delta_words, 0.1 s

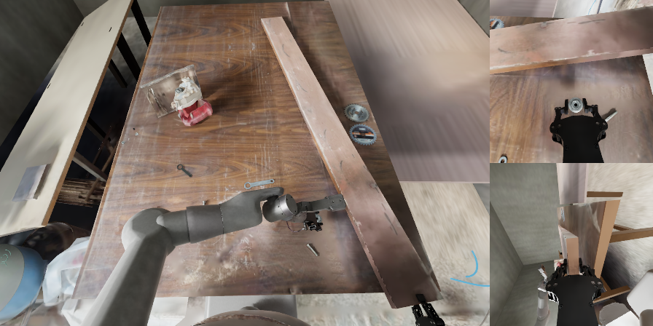R 495 782 -42, -5 20 98, 1 98 -20, 28. L 243 807 212, 63 77 10, 16 0 -99, 36. Camera 854, -2 88 48, 100 2 0

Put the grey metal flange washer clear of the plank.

R right 0 close 28 L left 9 down 1 away 3 tipaway 0 close 36
